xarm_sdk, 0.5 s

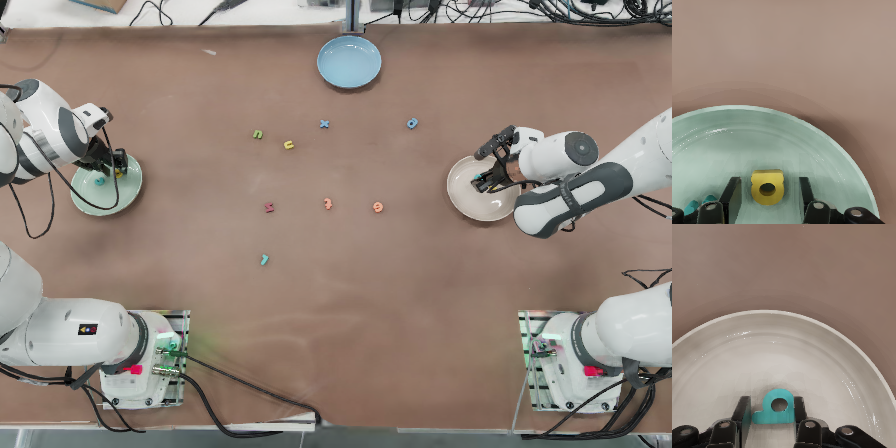R 425 -349 30, 26 21 -94, 62 -79 -1, 31. L 463 671 27, 0 0 -100, 12 -99 0, 42. Camera -53 29 1036, 33 2 -94, 0 -100 -2
right.set_servo_cartesian([424.7, -348.9, 30.1, -179.7, -19.7, 38.1])
right.set_gripper_position(305)
left.set_servo_cartesian([462.9, 671.0, 26.6, 179.9, -0.1, 6.6])
left.set_gripper_position(422)

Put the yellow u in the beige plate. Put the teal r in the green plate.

right.set_servo_cartesian([425.7, -348.2, 28.6, -179.9, -20.0, 38.3])
right.set_gripper_position(499)
left.set_servo_cartesian([462.7, 670.8, 26.8, 180.0, 0.0, 6.8])
left.set_gripper_position(418)
